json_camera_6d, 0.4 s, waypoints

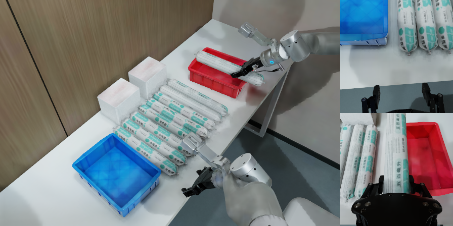R 262 -161 1163, -52 19 83, 60 -61 51, 44. L 71 207 910, -45 26 85, 62 -59 51, 69. Camera 919, -1 -66 -75
{"right": {"position": [0.262, -0.161, 1.163], "rotation": [-0.606, -0.769, -0.204, 0.603, -0.611, 0.513], "gripper": 0.044}, "left": {"position": [0.071, 0.207, 0.910], "rotation": [-0.638, -0.763, -0.106, 0.624, -0.593, 0.508], "gripper": 0.069}}

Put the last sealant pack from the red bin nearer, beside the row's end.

{"right": {"position": [0.283, -0.066, 1.135], "rotation": [-0.595, -0.775, -0.213, 0.602, -0.605, 0.522], "gripper": 0.000}, "left": {"position": [0.073, 0.210, 0.910], "rotation": [-0.638, -0.763, -0.098, 0.626, -0.589, 0.510], "gripper": 0.071}}
